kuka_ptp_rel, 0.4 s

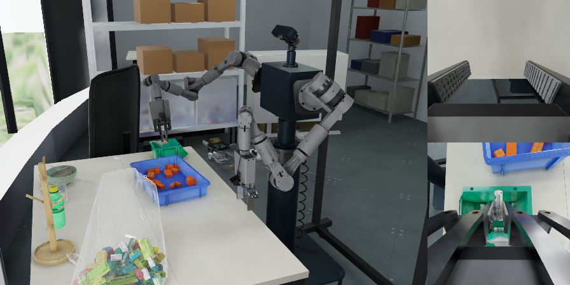R joints -68 57 101 -92 79 106 -65, 471 -339 109, -1 47 -88, 100 0 0, 13. L joints 44 93 -100 -108 -22 151 -28, 364 439 104, -3 0 -100, 1 -100 0, 81. Camera 935 1678 837, -32 -88 -34, -94 34 0

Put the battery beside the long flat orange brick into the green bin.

R: PTP_REL {A1 -2.79, A2 1.94, A3 -1.42, A4 2.56, A5 -2.64, A6 -4.15, A7 -4.71}
R: GRIP(0.0)
